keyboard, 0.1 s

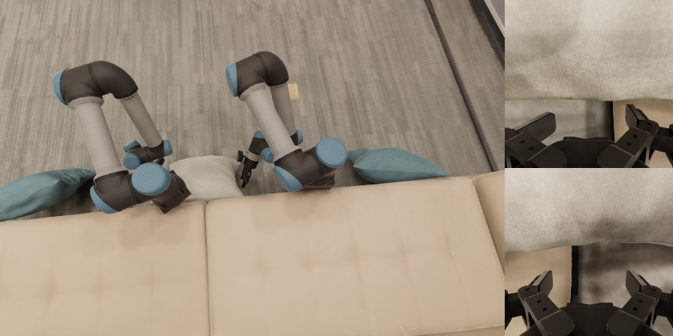R -54 1408 361, -35 64 -69, -6 72 70, 85. L -472 1410 326, 46 65 -61, 7 -71 -70, 85. Camera 1534, 0 95 30, 100 0 0

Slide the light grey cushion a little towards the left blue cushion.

L> s1 x1
